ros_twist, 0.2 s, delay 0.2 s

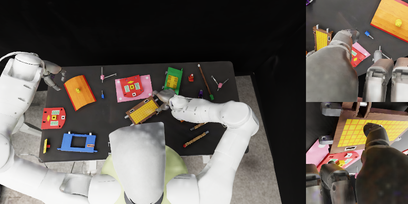R 458 -70 69, 2 33 -94, -99 -12 -6, 76, tips -51 -49 204, -49 -138 202, -20 -74 103, 1 -77 96, 20 -84 87. L 477 389 320, -28 4 -96, 96 1 -28, 41, tips -47 69 201, -46 120 201, -20 74 102, 0 76 96, 18 82 86. Camera 58 -20 1217, 33 -2 -94, -3 -100 1

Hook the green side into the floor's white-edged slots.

right_twist: {linear: {x: 0.032, y: -0.048, z: -0.006}, angular: {x: 0.07, y: -0.03, z: -0.14}}
right_gripper: {position: 0.069}
right_thumb: {thumb_x: 0.000, thumb_y: 0.000, thumb_z: 0.000}
right_index: {index_x: 0.000, index_y: 0.000, index_z: 0.000}
right_middle: {middle_x: 0.000, middle_y: 0.000, middle_z: 0.000}
right_ring: {ring_x: 0.000, ring_y: 0.000, ring_z: 0.000}
right_little: {little_x: 0.000, little_y: 0.000, little_z: 0.000}
left_twist: {linear: {x: 0.000, y: 0.000, z: 0.000}, angular: {x: 0.00, y: 0.00, z: 0.00}}
left_gripper: {position: 0.040}
left_thumb: {thumb_x: 0.000, thumb_y: 0.000, thumb_z: 0.000}
left_index: {index_x: 0.000, index_y: 0.000, index_z: 0.000}
left_middle: {middle_x: 0.000, middle_y: 0.000, middle_z: 0.000}
left_ring: {ring_x: 0.000, ring_y: 0.000, ring_z: 0.000}
left_little: {little_x: 0.000, little_y: 0.000, little_z: 0.000}
